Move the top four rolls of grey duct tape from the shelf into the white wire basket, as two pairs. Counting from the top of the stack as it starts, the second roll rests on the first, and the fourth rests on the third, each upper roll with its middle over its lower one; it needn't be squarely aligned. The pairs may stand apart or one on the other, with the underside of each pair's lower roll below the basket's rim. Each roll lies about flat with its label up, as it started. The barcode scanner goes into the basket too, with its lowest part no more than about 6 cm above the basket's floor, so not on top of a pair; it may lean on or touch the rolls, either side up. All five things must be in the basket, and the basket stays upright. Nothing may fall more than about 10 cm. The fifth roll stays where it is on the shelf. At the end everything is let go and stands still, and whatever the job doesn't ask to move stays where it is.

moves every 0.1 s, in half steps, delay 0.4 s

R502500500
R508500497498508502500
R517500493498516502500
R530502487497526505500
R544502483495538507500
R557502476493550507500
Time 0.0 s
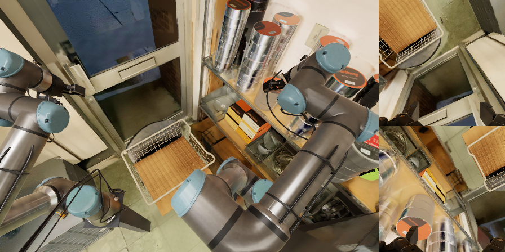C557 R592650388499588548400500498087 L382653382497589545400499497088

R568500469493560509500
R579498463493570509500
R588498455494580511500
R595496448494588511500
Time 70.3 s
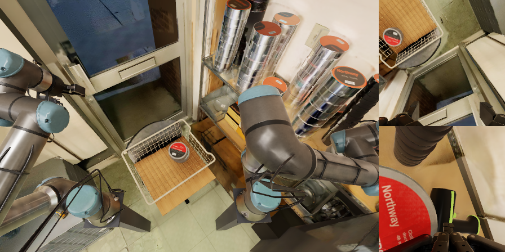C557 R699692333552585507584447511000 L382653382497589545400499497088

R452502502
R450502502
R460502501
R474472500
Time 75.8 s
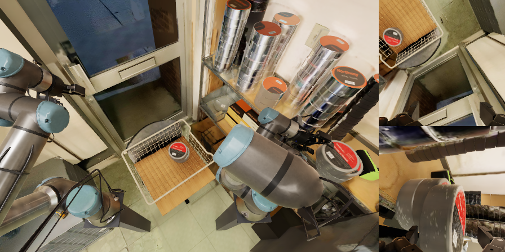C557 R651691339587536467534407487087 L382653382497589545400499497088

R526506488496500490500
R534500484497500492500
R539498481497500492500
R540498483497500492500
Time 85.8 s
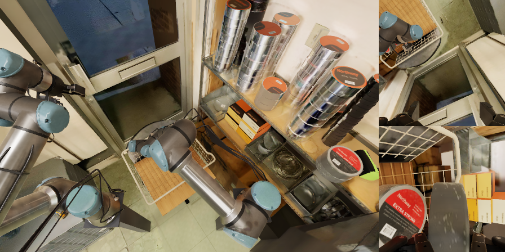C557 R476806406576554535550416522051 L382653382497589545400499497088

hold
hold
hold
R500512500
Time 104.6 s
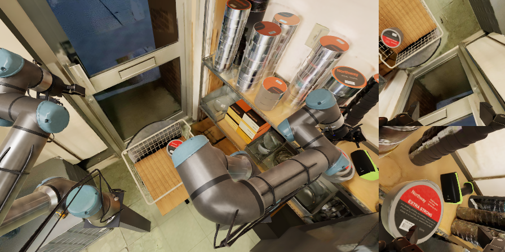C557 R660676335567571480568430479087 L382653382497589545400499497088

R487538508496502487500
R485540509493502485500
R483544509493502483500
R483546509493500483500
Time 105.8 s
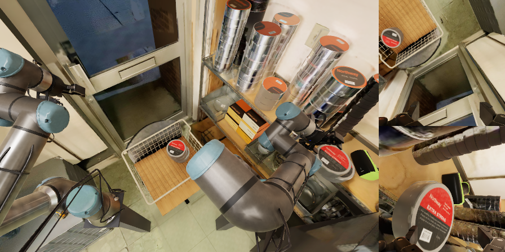C557 R655690338579556475553417483087 L382653382497589545400499497088

R490538504496500487500
R492542501496500487500
R492546501493500485500
R494542499496500487500
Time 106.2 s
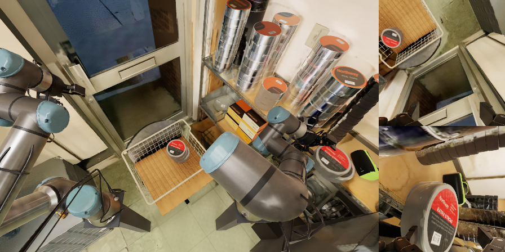C557 R654695339582550473548413484087 L382653382497589545400499497088

R494544499496500487500
R494544499496500487500
R494536499496500488500
R494538499496500487500
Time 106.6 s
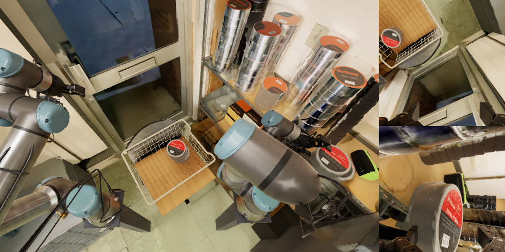C557 R653699339585545472543411486087 L382653382497589545400499497088

R494540499494500487500
R494534499496500488500
R507524495496500488500
R519514491496500490500
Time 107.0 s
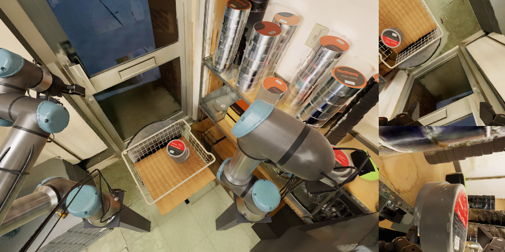C557 R652704340587540471538408487087 L382653382497589545400499497088

R527506490497500492500
R534500486497500492500
R540498485497500492500
R540496485497500492500
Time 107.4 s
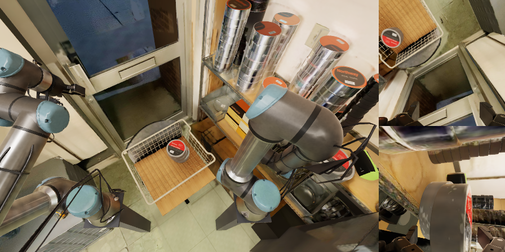C557 R652708340589535471533406489087 L382653382497589545400499497088

R531498489497500494460
R519498493499500496460
R510500496500500498460
R504500497
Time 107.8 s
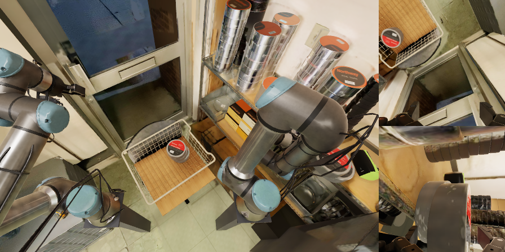C557 R656709338590531470530405490087 L382653382497589545400499497088

R502500498500500498460
R502500498500502498460
R500500498500502500460
R500500500500502500460
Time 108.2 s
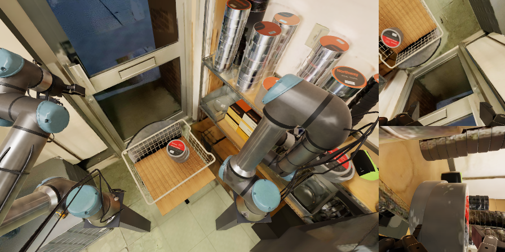C557 R659708337591530470528404491061 L382653382497589545400499497088

hold
hold
hold
hold
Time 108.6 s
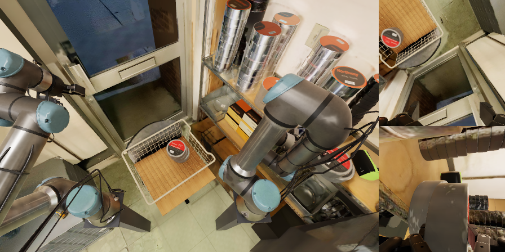C557 R659708337591529470527404491061 L382653382497589545400499497088

R496472501
R494444501
R492416503
R490398504500498500460
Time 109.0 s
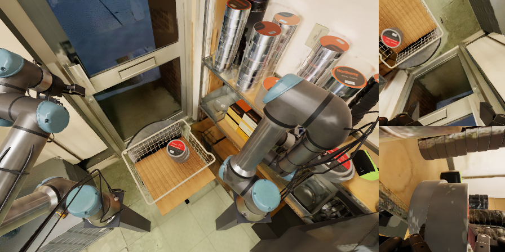C557 R660708337591529469527404491061 L382653382497589545400499497088

R474404504500498502460
R459416507500498502460
R444428507503498504460
R436438507503498506460
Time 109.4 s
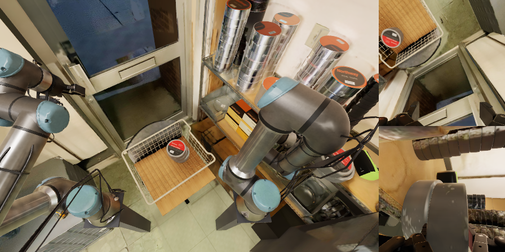C557 R659703337591529469528404491054 L382653382497589545400499497088

R432442507503498506490
R430444507503498506490
R428446508503498506490
R428446508503498506490
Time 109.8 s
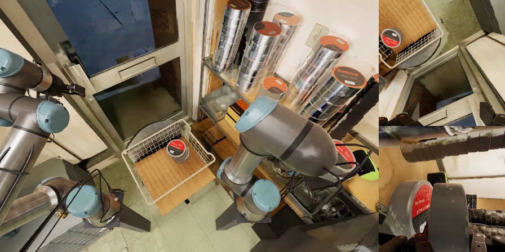C557 R655693338590530470529405491051 L382653382497589545400499497088

R428446506503500506490
R428446506503500506490
R428446506503500506490
R428446506503498506490
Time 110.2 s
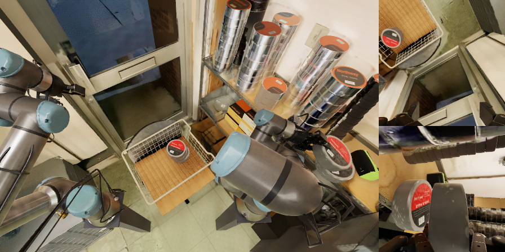C557 R647686339590533471532406490051 L382653382497589545400499497088

R428446506503498506490
R428444504501498506490
R428444504501498506490
R428444504501498506490
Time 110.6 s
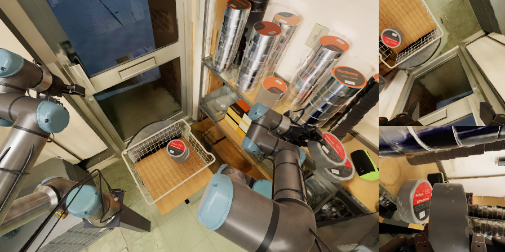C557 R639680340589536471535407489051 L382653382497589545400499497088

R428446504503498506490
R428446506503498506490
R428446506503498506490
R428446506503498508490
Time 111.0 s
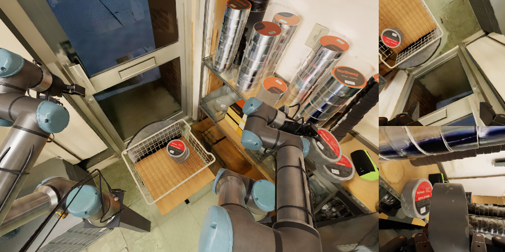C557 R630674341588539472537408489051 L382653382497589545400499497088

R410436509504498510490
R394424509504498510490
R412436506503500508490
R436452503
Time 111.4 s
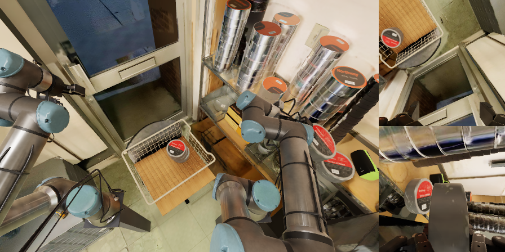C557 R622668342587541473540409488051 L382653382497589545400499497088

R463470498
R482484499
R491492497
R496496499
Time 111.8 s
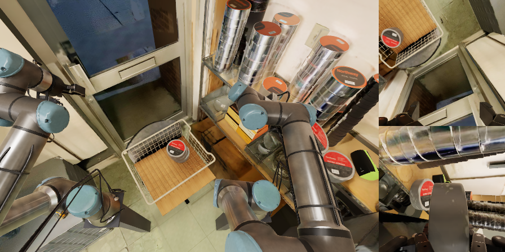C557 R611660344586545475543411487051 L382653382497589545400499497088

hold
hold
R502504500
R502504502
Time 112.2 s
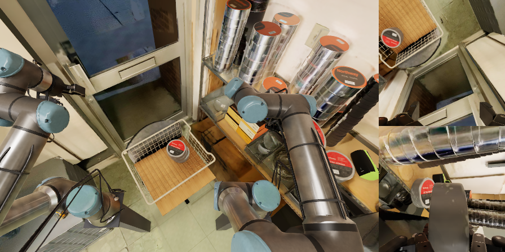C557 R607657344585546474544411487051 L382653382497589545400499497088

R501504508
R496506525500496500490
R484508553500492502490
R470514590500488502490
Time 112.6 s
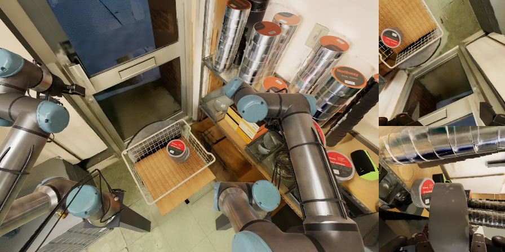C557 R607657344585546475544411487051 L382653382497589545400499497088

R451520630500484502490
R428534666501480504490
R401552699501476504490
R373576724501472504490
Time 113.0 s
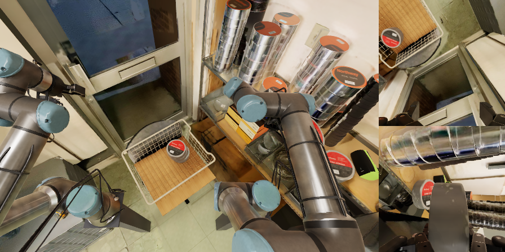C557 R607658346585546476544411487051 L382653382497589545400499497088

R391566676501476504490
R365588687501474504490
R335616692501472504490
R361598653501478504490
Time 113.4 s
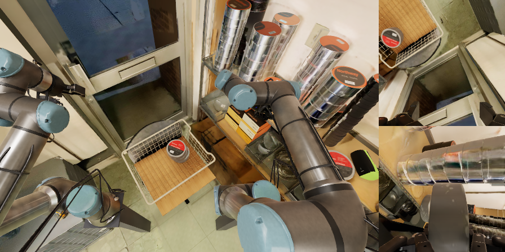C557 R599662365586547483546412491051 L382653382497589545400499497088

R326630663501474504490
R367602617501482504490
R327638628501476504490
R286680631501472504490
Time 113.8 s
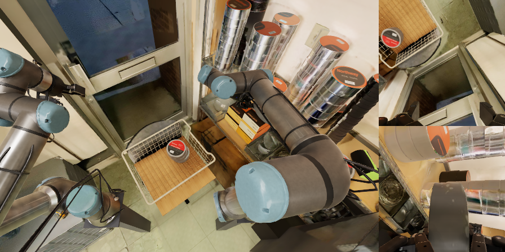C557 R584672388587549492548413496051 L382653382497589545400499497088

R318654603501476504490
R283694599501474504490
R337648566500480502490
R303690559501476504490
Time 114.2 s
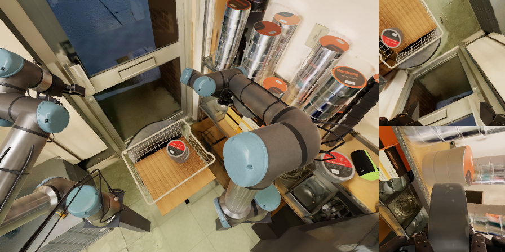C557 R565686405587550501550413501051 L382653382497589545400499497088

R350648537500482502490
R314694529501478504490
R357652516500484502490
R324698505498480502490
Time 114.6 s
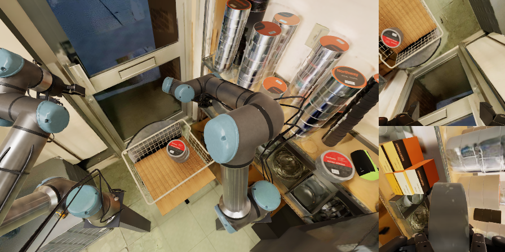C557 R542707418585551510551414506051 L382653382497589545400499497088

R366654498498484502490
R339696482498480502490
R326730464498478502490
R358690465500482502490
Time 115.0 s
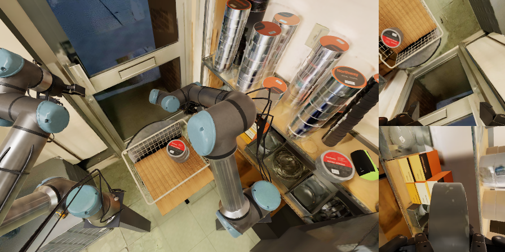C557 R522727422584552517551415510051 L382653382497589545400499497088

R353712447500480502490
R361718434498480502490
R394672445498484502490
R398674436498484502490
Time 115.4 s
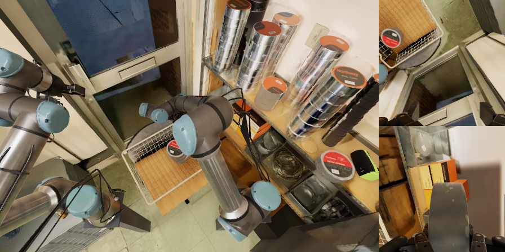C557 R503750421582553523551415515051 L382653382497589545400499497088

R412662435498486502490
R425648437500488502490
R441620447500490502490
R462582464500494500490
